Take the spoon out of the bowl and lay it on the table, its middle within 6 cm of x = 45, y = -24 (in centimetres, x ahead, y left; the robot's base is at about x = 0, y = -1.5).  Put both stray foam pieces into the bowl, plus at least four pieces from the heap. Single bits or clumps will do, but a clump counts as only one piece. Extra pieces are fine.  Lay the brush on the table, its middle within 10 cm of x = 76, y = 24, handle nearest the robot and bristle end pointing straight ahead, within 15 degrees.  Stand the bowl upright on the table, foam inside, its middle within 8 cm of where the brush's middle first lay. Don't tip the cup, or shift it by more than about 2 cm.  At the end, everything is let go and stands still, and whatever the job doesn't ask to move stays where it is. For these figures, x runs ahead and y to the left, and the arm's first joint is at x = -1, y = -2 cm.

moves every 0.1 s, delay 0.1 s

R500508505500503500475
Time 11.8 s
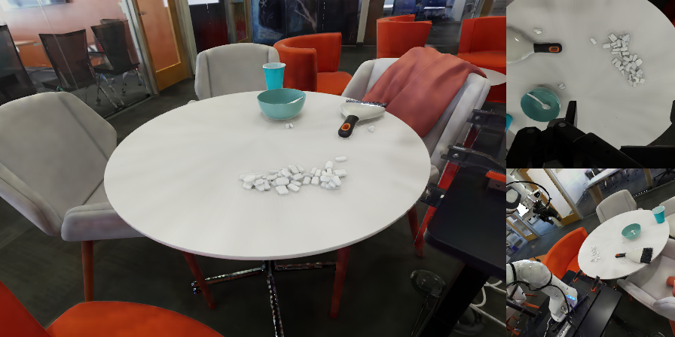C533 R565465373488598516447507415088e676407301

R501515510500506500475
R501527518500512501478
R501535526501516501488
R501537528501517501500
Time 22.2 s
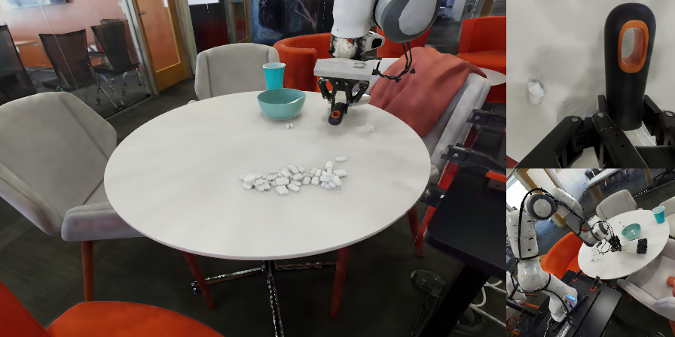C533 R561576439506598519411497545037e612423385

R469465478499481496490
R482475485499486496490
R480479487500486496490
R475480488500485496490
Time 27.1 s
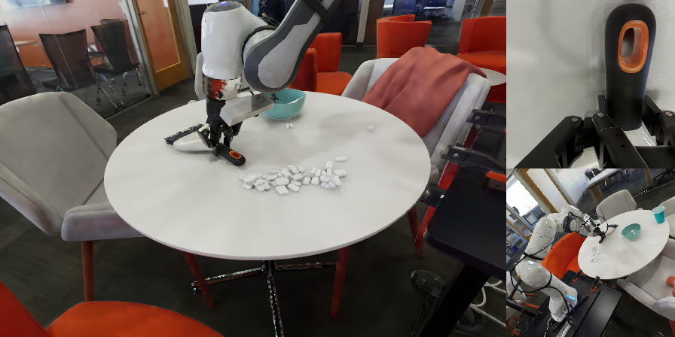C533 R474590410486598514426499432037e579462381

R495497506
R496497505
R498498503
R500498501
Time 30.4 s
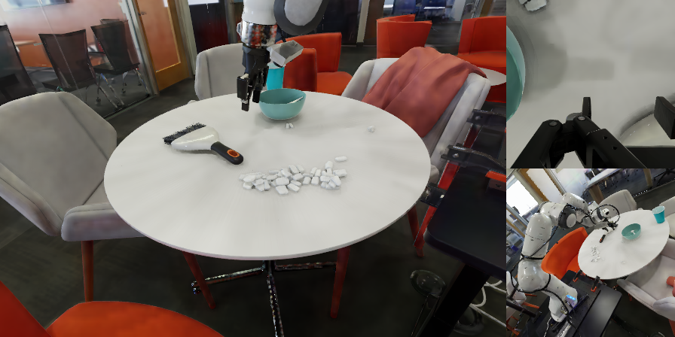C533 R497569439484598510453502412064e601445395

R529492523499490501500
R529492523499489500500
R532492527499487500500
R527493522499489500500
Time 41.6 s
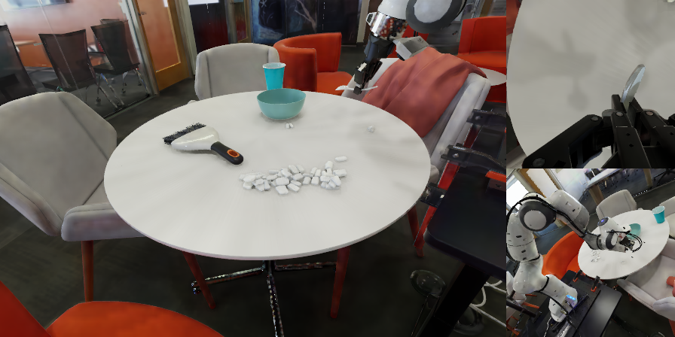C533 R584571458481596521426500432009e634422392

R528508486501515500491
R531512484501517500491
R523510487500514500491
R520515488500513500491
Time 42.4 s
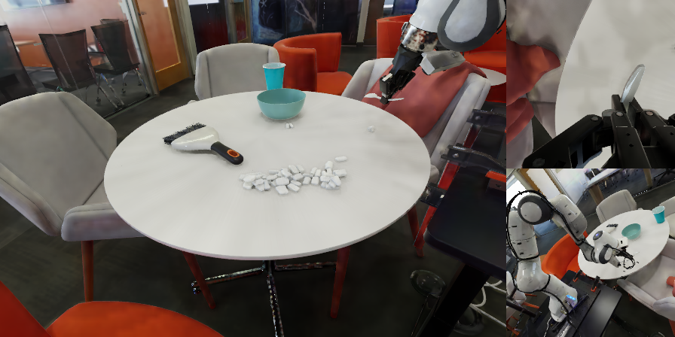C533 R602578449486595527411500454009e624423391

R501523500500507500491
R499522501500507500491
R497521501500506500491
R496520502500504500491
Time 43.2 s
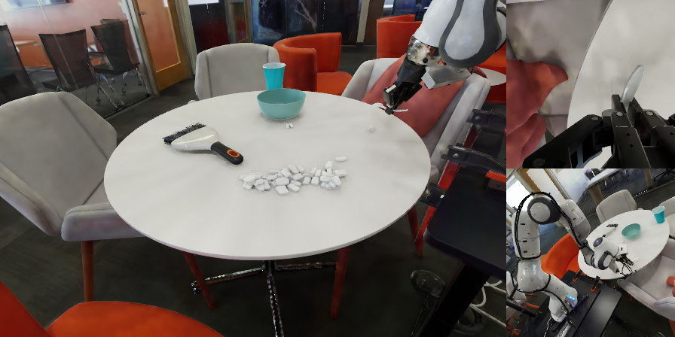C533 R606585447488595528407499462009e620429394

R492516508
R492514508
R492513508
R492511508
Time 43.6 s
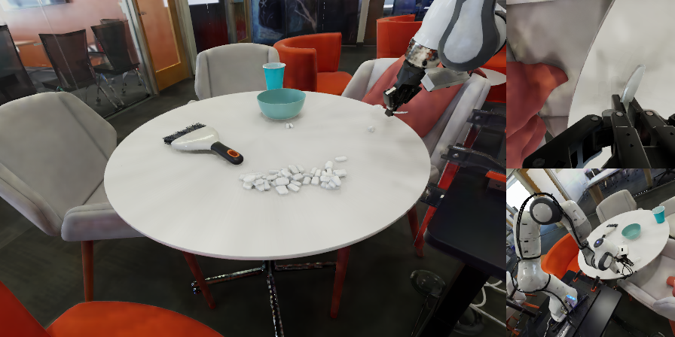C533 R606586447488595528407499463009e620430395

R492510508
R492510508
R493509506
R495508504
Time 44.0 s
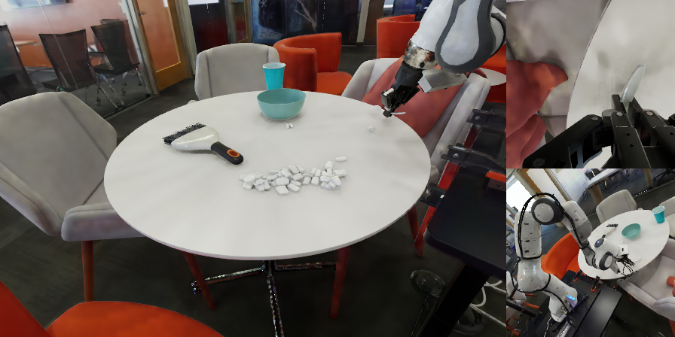C533 R605588448488595528407499463009e619431395

R498505502
hold
R502499500
R502498499
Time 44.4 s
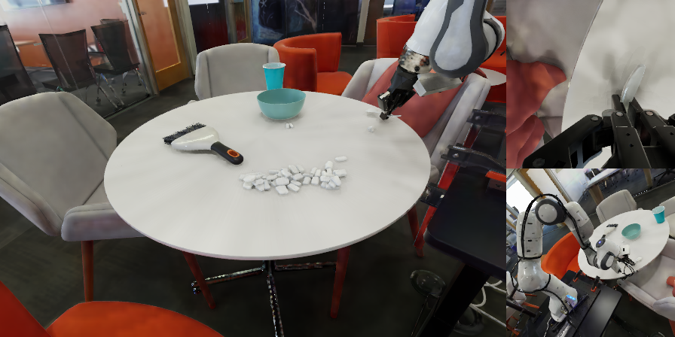C533 R603590449488595529407500463009e617434396

R502497499
R501497499
R501497499
R501497498
R501497498
R501497498
R501497498
R501497498500501500530
R501496498500501500530
R501496497500500500529
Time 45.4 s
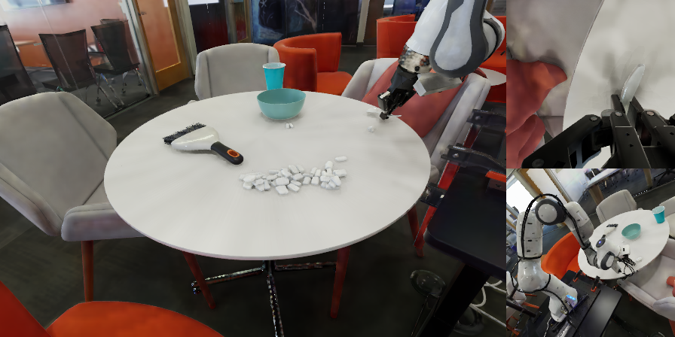C533 R603590449488595529407500464016e617434396

R501496497500500500519
R502491495498506500510
R503485494496512500500
R500479491493518500500
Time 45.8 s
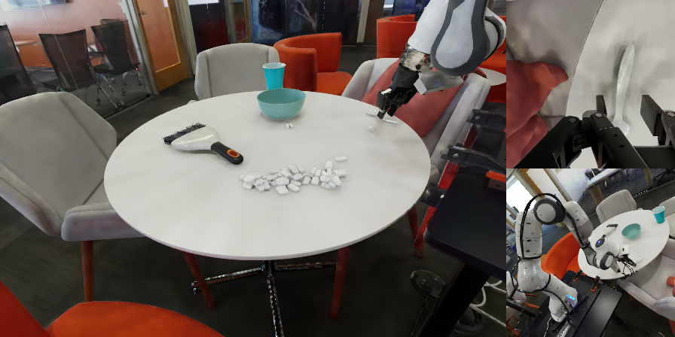C533 R604588449489595529406499466040e617432395

R495473489492521500500
R489471486491523500500
R486472483491524501500
R482475480491524501500
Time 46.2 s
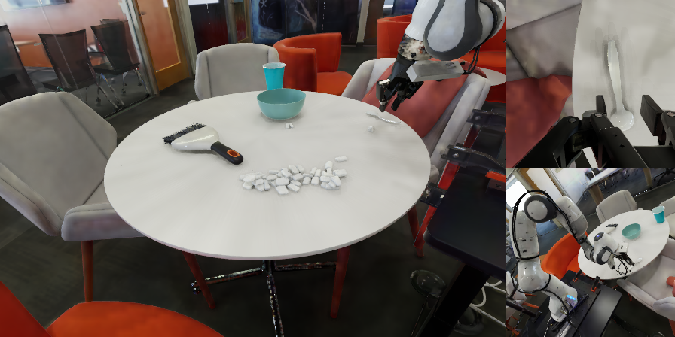C533 R604582447494597524401497487040e618424390

R481479479491524501500
R479483478491524500500
R478486478491524500500
R476490478491524501500
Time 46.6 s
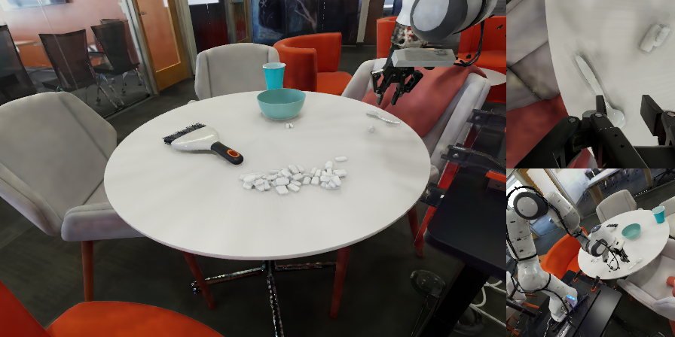C533 R599576443498599517401496512040e617417383

R476493478491524501500
R483497485493517500500
R485500487494516500500
R485503490495515500500
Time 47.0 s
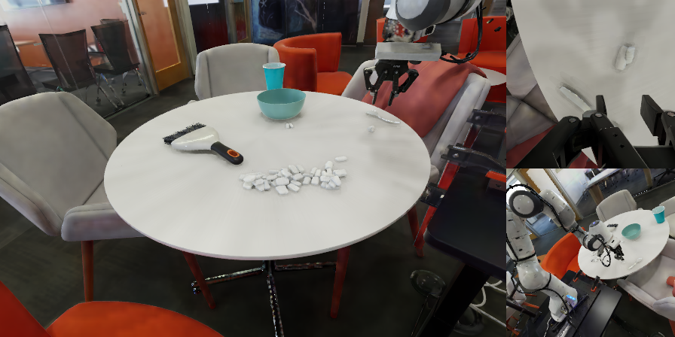C533 R593574437500600509406497534040e615414378

R485505491495515500500
R486504495496511500500
R487506497496509500500
R488507499496508500500
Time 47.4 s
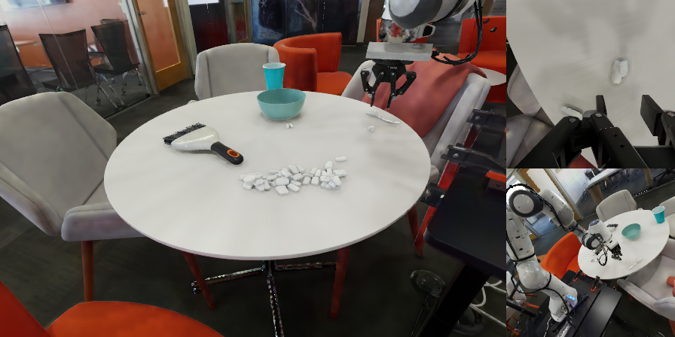C533 R590574433500600505411498546040e613414376

R488509499496508500500
R488510500497508500500
R489512501497508500500
R491514501497507500500
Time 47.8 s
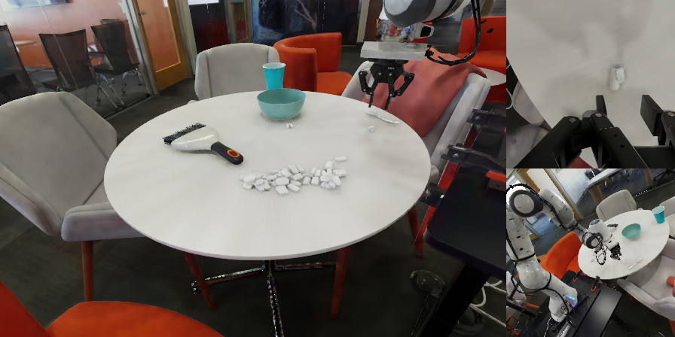C533 R589574432500600502415499553040e613414376

R492514503497505500500
R493513504498503499500
R493512505
R494511505
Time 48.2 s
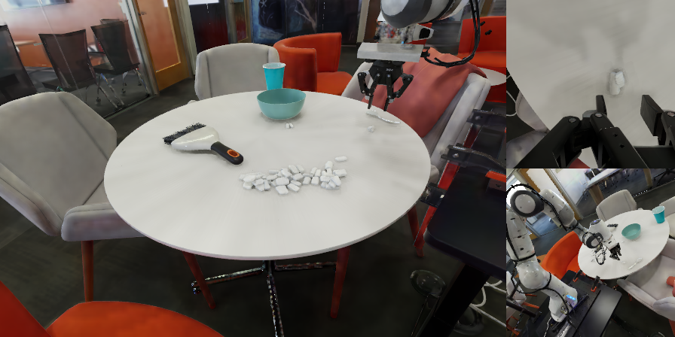C533 R588575431500600501418499557040e612414377

R494510504
R494510504
R494509504
R495507503
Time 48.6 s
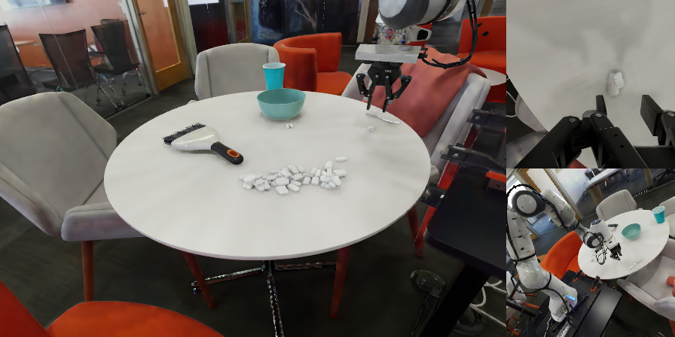C533 R587576432500600500418500557040e611415378

R497504502
hold
hold
R502498500
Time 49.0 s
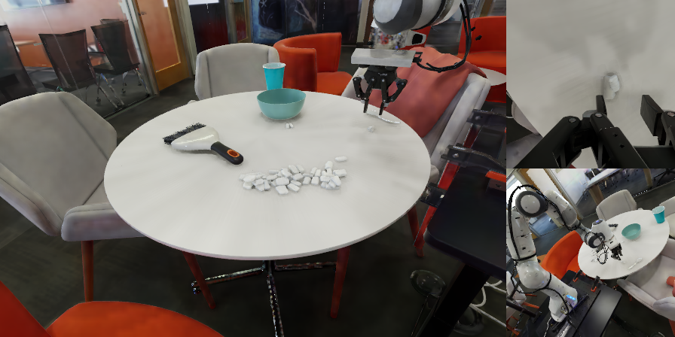C533 R586578433501600500418501558040e610417379

R502498499
R502498499
R502498499
R502498499
R502498499
R502498499
R501498499
R501498498
R501498498
R502507498500502501500
R502515497500504501500
R502522497500505501500
R500527499501505501500
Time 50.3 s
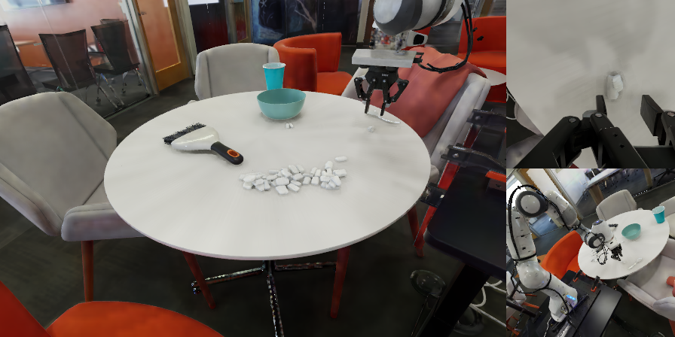C533 R587579432501600499419501559040e610418379

R498529502501504501500
R497528505502503501500
R495525507502502501500
R494522509502502502500
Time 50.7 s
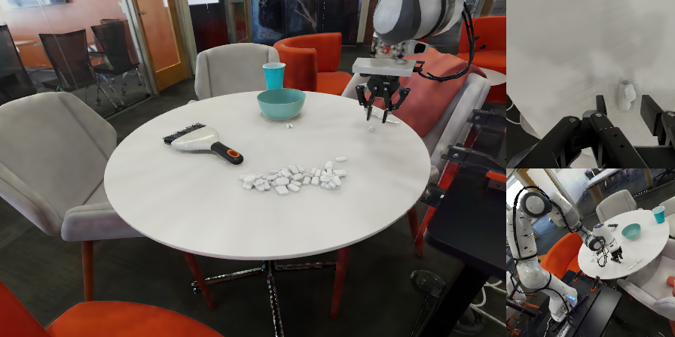C533 R588584430502600498421503562040e608421381

R494518509502502502500
R494517509502501502500
R494517509502501502500
R494517508503501502500
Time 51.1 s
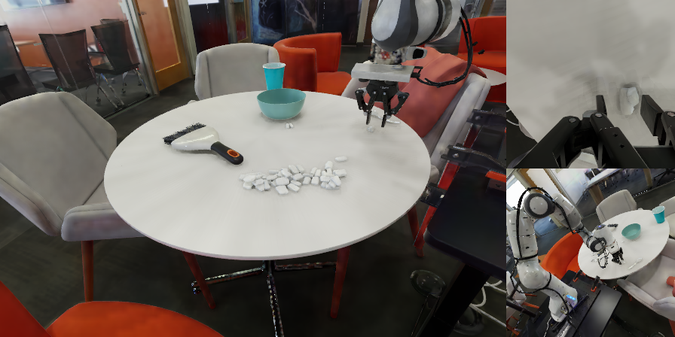C533 R588587430502600498422503562040e607423383

R494517508503501502500
R494515508502501502500
R494513508502501502500
R494511508502501502500
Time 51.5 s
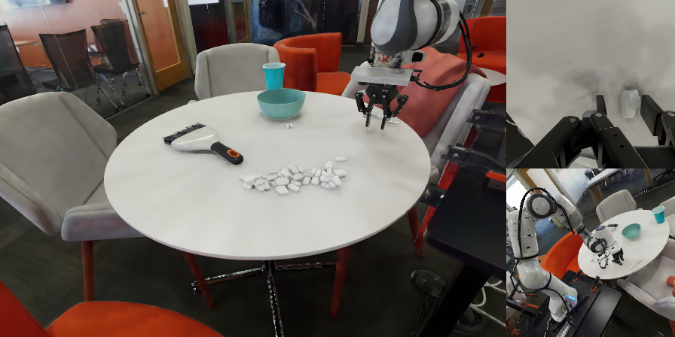C533 R588589430502600498422503562040e606424384

R494510508502501502500
R494509507502501502500
R494509507502501502500
R496509506
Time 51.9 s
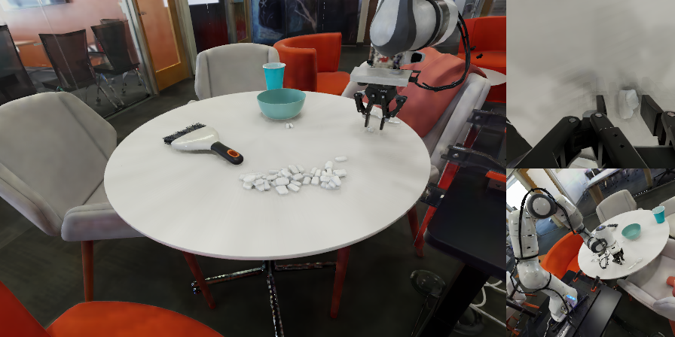C533 R588589431501600499422502562040e606425385

R497507504
R499505502
R499501501
hold
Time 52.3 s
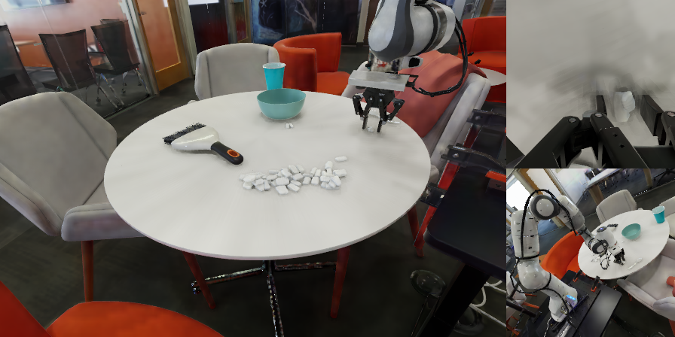C533 R587592432500600500422500563040e606427387

R499498500
R500498499
R501498499
R501498499
R501498499
R501498499
R501498499
R501498499
R501498499500500500461
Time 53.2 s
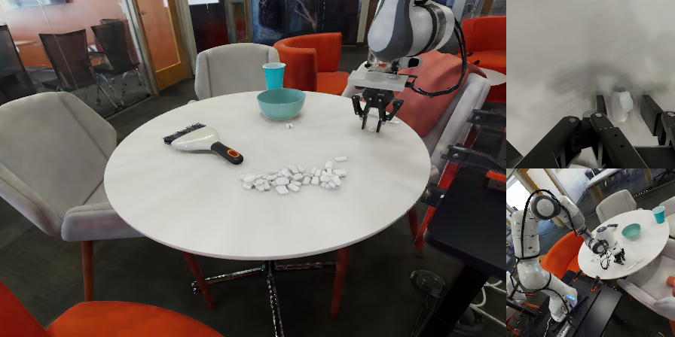C533 R587592432500600500422500563040e606428387

R501498498500500500461
R501497498500500500464
R501498497500500500474
R501498497500500500484
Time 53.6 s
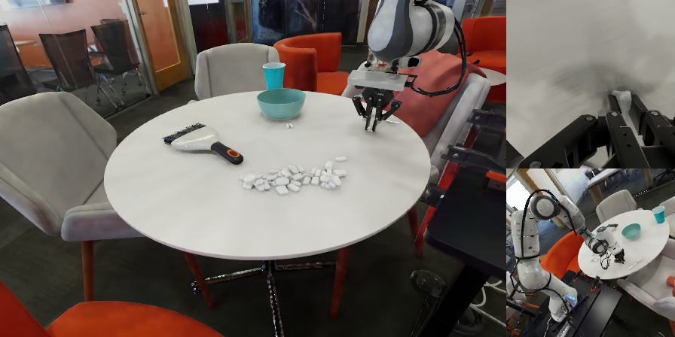C533 R587592433500600500422500563017e606427387

R501498497500500500484
R501489498500500500484
R500480498
R490464505501495500490
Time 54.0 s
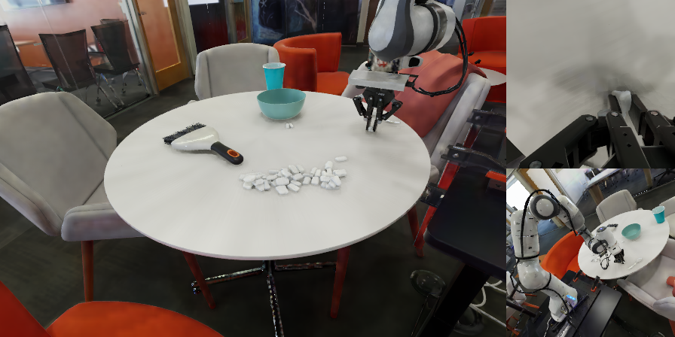C533 R587591432500600500422500563017e606426386

R481452511501491500490
R467447520501486500490
R456448526501481499490
R455459530502481499490
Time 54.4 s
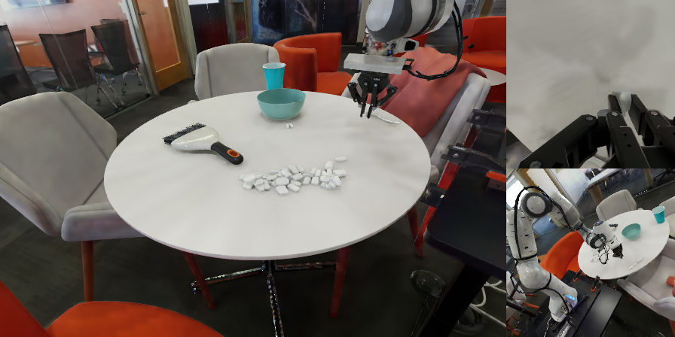C533 R580579436498600502419497558017e608420381

R457471531502482498490
R462481531502484498490
R475491525501487497490
R474495526501488497490
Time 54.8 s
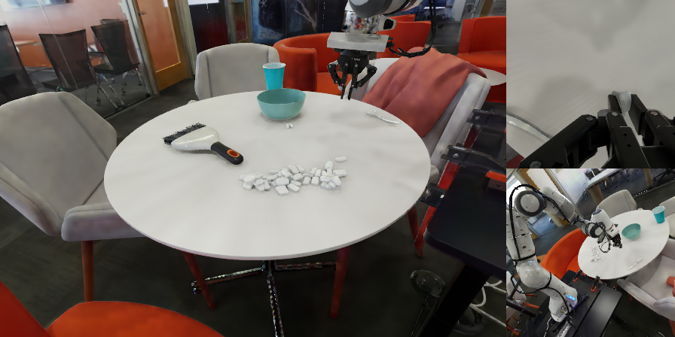C533 R567568443496600505411494546017e607417376

R471497528501487497490
R464498532501485497490
R470502527501488497490
R467505528501488498490
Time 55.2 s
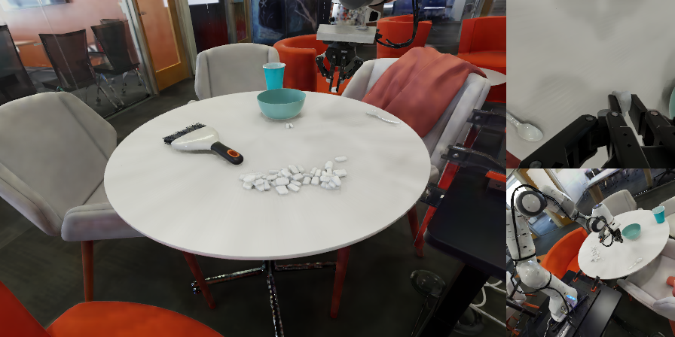C533 R559564449495600506407493537017e606418376

R465508530501487498490
R460508533501485498490
R468509528501488497490
R466512530501488497490
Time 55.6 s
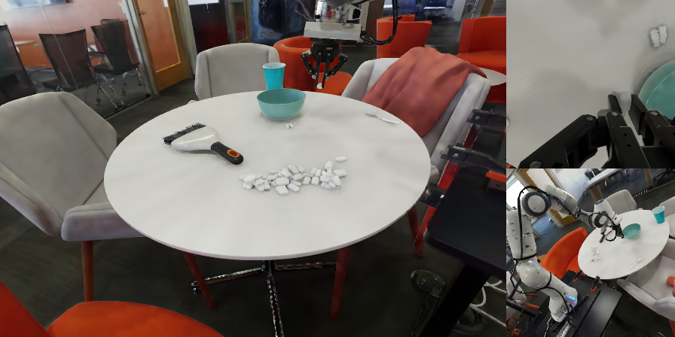C533 R549563455494600507404492528017e603421378

R464514531502487497490
R459516534502485498490
R467516528501488498490
R467522528501488497490
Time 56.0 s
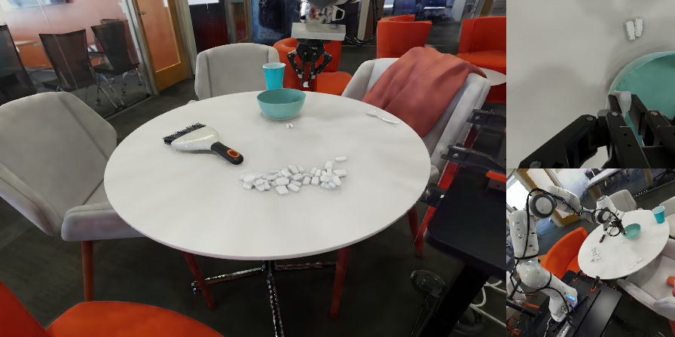C533 R540563461493599508402491518017e600427382

R467528529502487497490
R463533532502485498490
R467540529502485498490
R474544525502487498490
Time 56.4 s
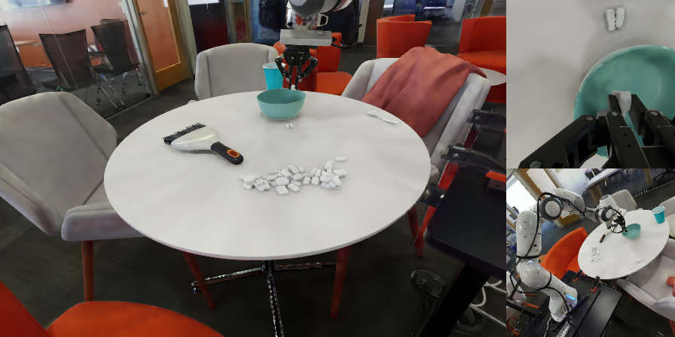C533 R530567467492599509401491508017e596435385

R481543521502488498490
R488535518502491498490
R491529516502492498490
R494525514502494499490
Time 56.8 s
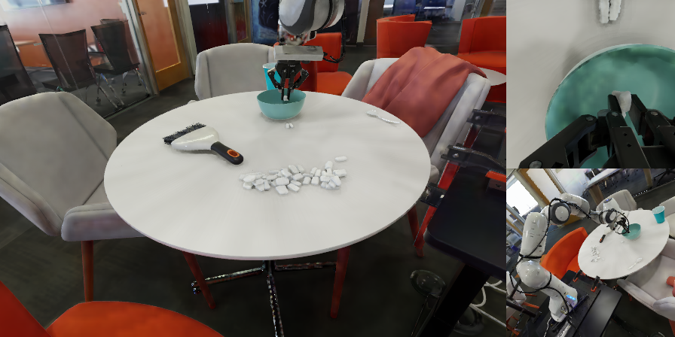C533 R526576470492599510400492499017e592445388

R495523513501494499490
R496521511501495499490
R497520511501496499490
R497520511501496499490
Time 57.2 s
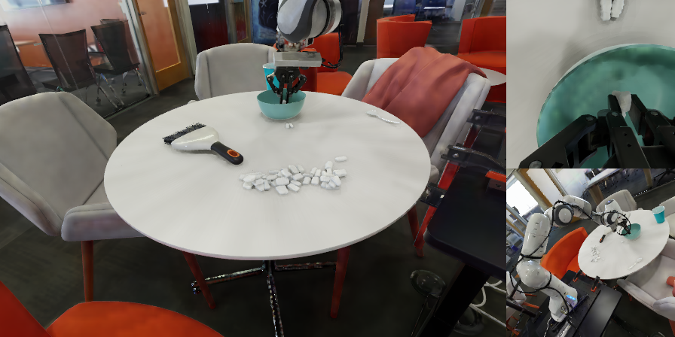C533 R525580471492599509400492497017e592449390

R497519510502496499490
R498519510502496499490
R498518509502496500490
R498515510502497500490
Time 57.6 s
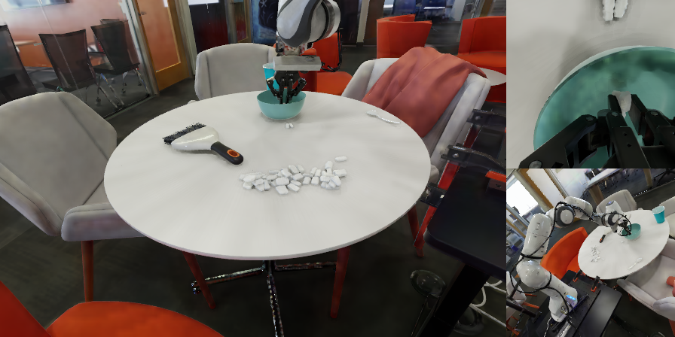C533 R525583471492599509400493497017e591451390

R497513510502497500490
R497511511502497500490
R497510510502497500490
R497510510502497500490
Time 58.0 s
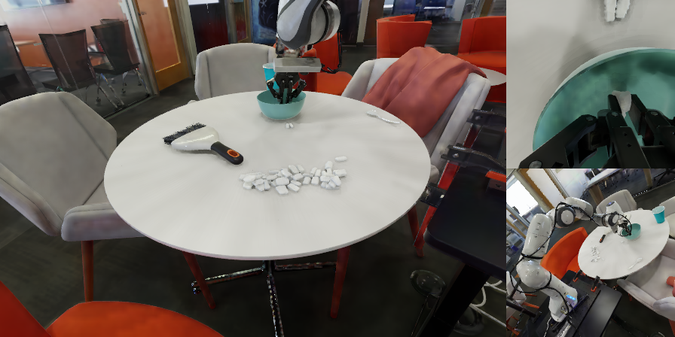C533 R525584471492599509400493497017e591452390

R497511510502497500490
R498510508501497500490
R498508507
R498504504
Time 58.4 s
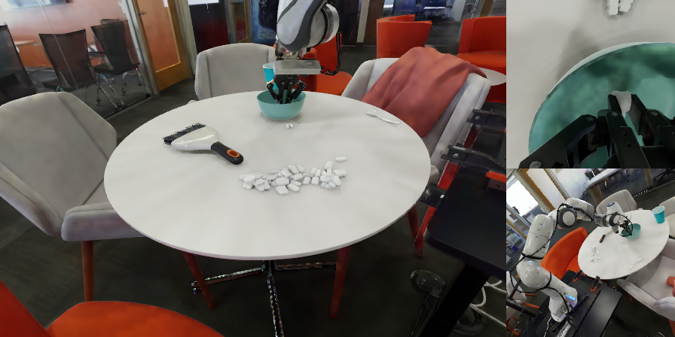C533 R525586472492599510400493495017e591455391

R498500502
R499498500
R499497498
R501498498
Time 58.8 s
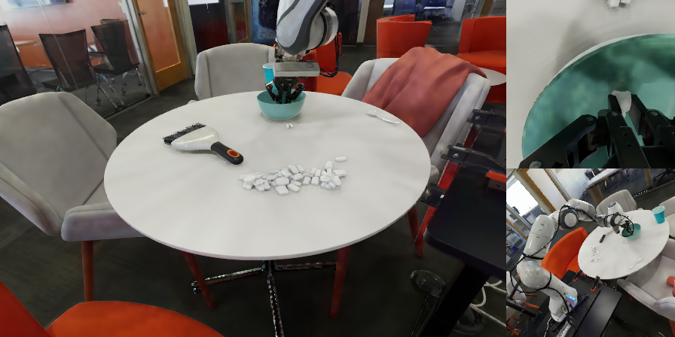C533 R524587474492599510401492493017e591457392

R502498498
R502499498
R502499498
R502499498
R502499498
R502499498
R502498498500500499526
R502497498500500499526
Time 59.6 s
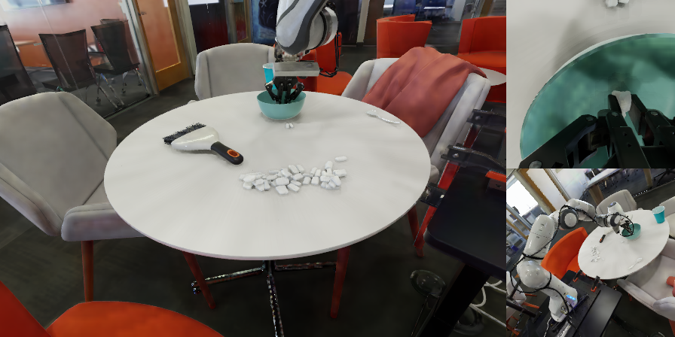C533 R524587474492599510401492493017e591457392

R502497498500500499526
R502496497500500499524
R504487497500500499514
R505478496500500499505
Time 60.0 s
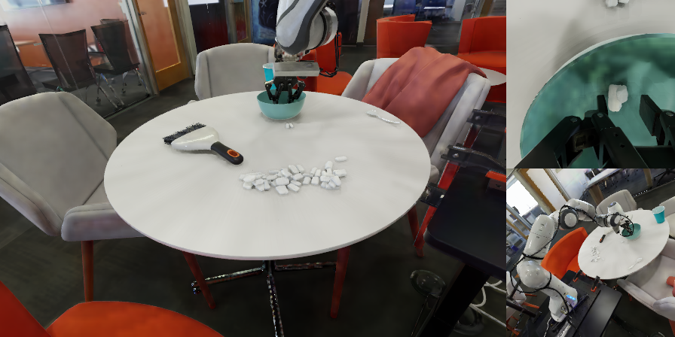C533 R524587474491599510401492493040e591456392

R515462499497499502500
R526448501494498504500
R541442504491497507500
R552439505488497509500
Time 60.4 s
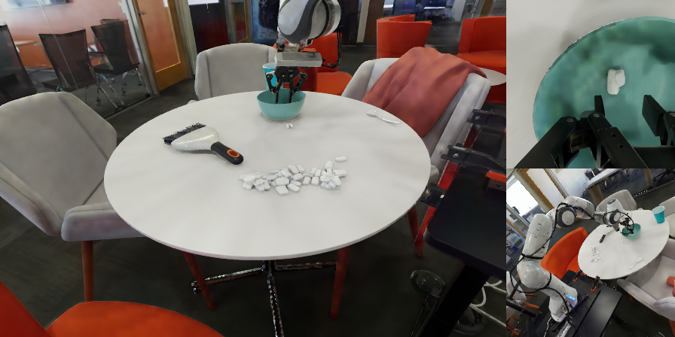C533 R526579476489599510401490492043e595450392

R550455501489497509500
R541471496491497507500
R528486490493498505500
R516495487495498504500
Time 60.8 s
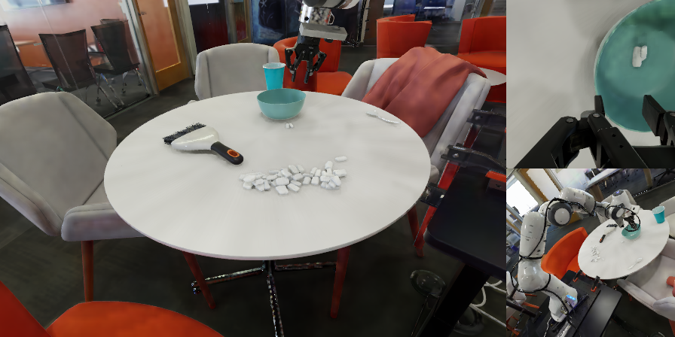C533 R541565481481598502402482491043e608440396

R507497487496499503500
R505499489497500502500
R505500492
R507501494
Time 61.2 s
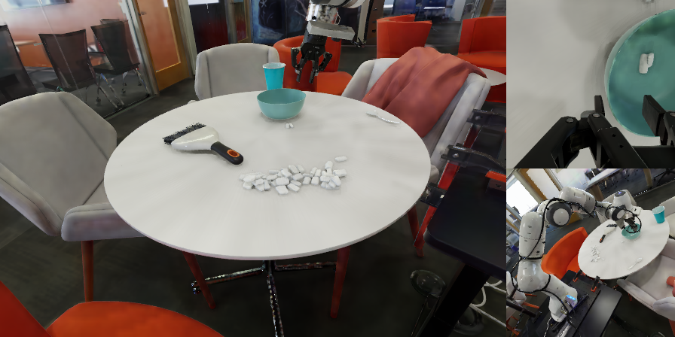C533 R544566479480598499403480489043e611438397

R507501496
R506502497
R504504497
R501503497
